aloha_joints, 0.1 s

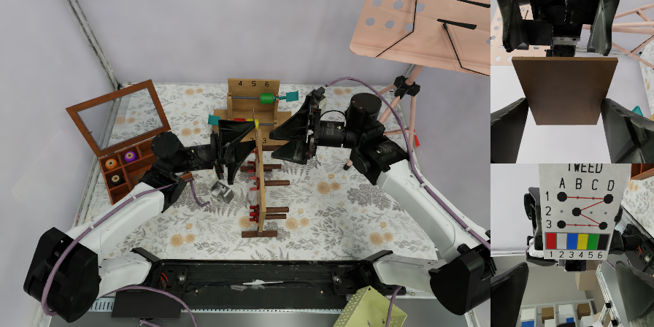R joints 23 73 62 -2 -55 73, 240 -25 351, 18 98 -12, 9 -14 -99, 86. L joints -28 69 39 42 57 80, 263 30 337, 9 -99 11, 1 -11 -99, 75. Camera -125 44 896, 50 0 -87, 1 -100 1
[-0.483, 1.202, 0.677, 0.727, 0.988, 1.396, 0.86, 0.397, 1.281, 1.082, -0.034, -0.963, 1.267, 0.99]

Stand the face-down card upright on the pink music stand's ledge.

[-0.487, 1.214, 0.671, 0.804, 1.017, 1.421, 0.70, 0.397, 1.281, 1.082, -0.034, -0.963, 1.267, 1.00]
